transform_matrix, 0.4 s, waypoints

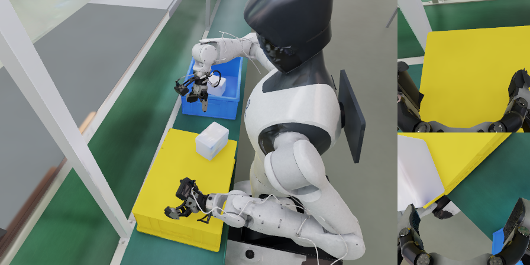R 345 -180 284, 5 42 -91, 65 -70 -29, 119. L 353 246 215, 95 -13 -27, -14 -99 1, 120. Camera 176 645 1042, 13 -66 -74, -98 -19 0
right matrix: 0.755 0.655 0.047 0.345 0.580 -0.699 0.419 -0.180 0.308 -0.289 -0.907 0.284; gripper: 0.119
left matrix: 0.272 -0.137 0.952 0.353 -0.028 -0.990 -0.135 0.246 0.962 0.010 -0.274 0.215; gripper: 0.120

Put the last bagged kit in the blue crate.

right matrix: 0.453 0.885 0.111 0.241 0.860 -0.466 0.209 -0.070 0.236 0.001 -0.972 0.305; gripper: 0.120
